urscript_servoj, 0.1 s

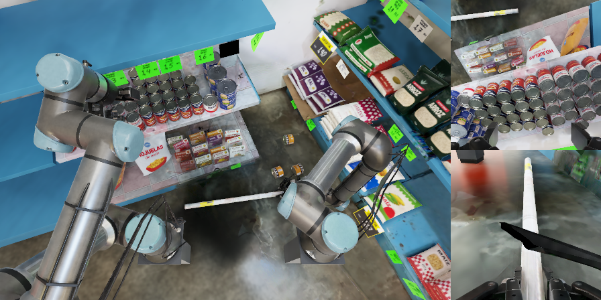R joints 49 6 100 -155 -60 29, 350 -253 24, -11 76 -64, 99 14 0, 28. L joints 73 -127 112 -102 -82 -16, 367 375 932, 47 1 -88, -3 100 0, 88. Camera -148 40 1589, 45 1 -89, 0 -100 -2
servoj([0.8537, 0.1098, 1.7521, -2.6986, -1.0461, 0.5092]) # right
rq_move(172) # right
servoj([1.2774, -2.2198, 1.9628, -1.7857, -1.4226, -0.2787]) # left
rq_move(0) # left

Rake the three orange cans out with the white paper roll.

servoj([0.8546, 0.1093, 1.7521, -2.6968, -1.0469, 0.5082]) # right
rq_move(52) # right
